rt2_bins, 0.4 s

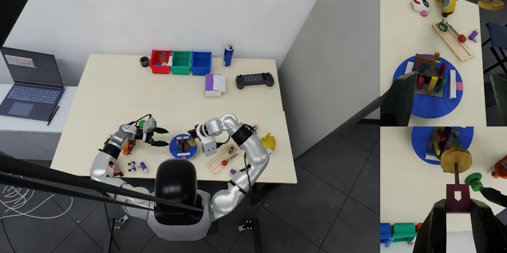R 277 -43 248, 24 38 -89, -45 86 25, 20. L 298 82 176, 3 -93 -37, -96 -13 25, 64. Camera -110 -47 1058, 47 3 -88, 2 -100 -2

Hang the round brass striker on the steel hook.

0 117 156 103 98 110 93 255 127 132 99 110 165 149 58
